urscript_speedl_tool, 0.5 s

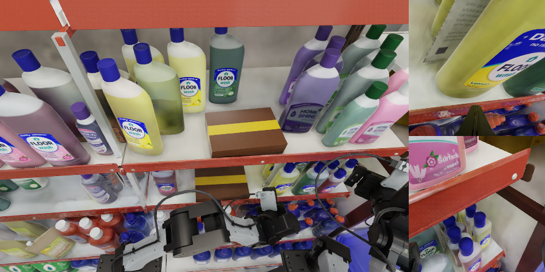R 484 496 267, 48 33 81, 86 0 -50, 97. L 288 769 300, 43 42 80, 83 -53 -16, 0. Camera 821, 1 78 62, 100 -2 0

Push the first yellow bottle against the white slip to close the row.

speedl(in_tool([0.000, 0.000, 0.000, 0.00, 0.00, 0.00]), a=5) # right
rq_move(1) # right
speedl(in_tool([-0.019, 0.011, 0.051, 0.07, -0.03, -0.09]), a=5) # left
rq_move(255) # left
